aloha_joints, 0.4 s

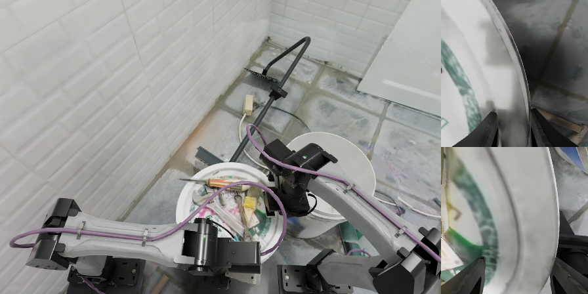R joints 37 75 68 -86 -6 33, 139 -180 377, -11 6 -99, 7 -99 -7, 50. L joints -91 96 84 -67 -4 8, 5 -33 364, 6 -18 -98, -99 14 -9, 23. Camera -108 -19 1077, 55 1 -84, 4 -100 2
[-1.589, 1.678, 1.464, -1.176, -0.065, 0.138, 0.26, 0.653, 1.306, 1.188, -1.503, -0.113, 0.573, 0.56]

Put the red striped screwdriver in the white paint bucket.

[-1.593, 1.699, 1.282, -0.990, -0.097, 0.135, 0.00, 0.738, 1.481, 1.312, -1.515, 0.023, 0.242, 0.56]
